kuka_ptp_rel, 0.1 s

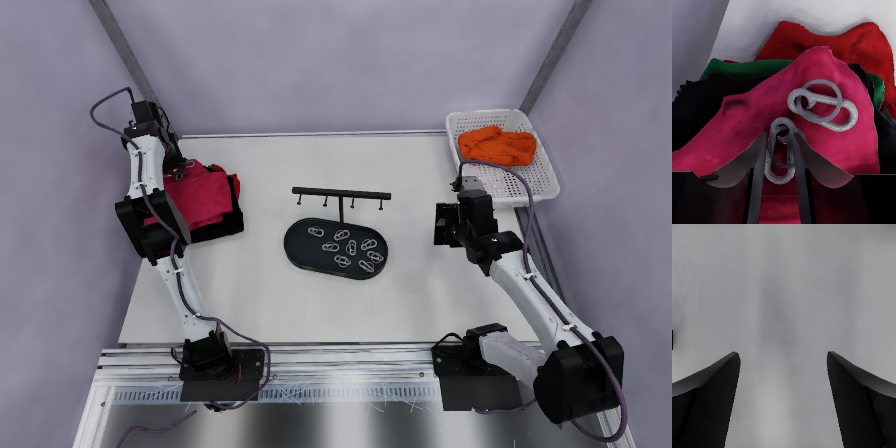R joints 12 59 43 -29 9 8, 286 -264 144, 73 -1 -69, 0 -100 1, 60. L joints 18 132 127 -52 -4 -5, 520 483 129, 49 23 -84, 42 -91 0, 18. Camera -177 13 955, 52 1 -86, -1 -100 -2

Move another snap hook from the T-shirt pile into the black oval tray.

R: GRIP(60.3)
L: PTP_REL {A1 -0.10, A2 -0.85, A3 -0.03, A4 0.76, A5 -0.20, A6 0.00}
L: GRIP(0.0)
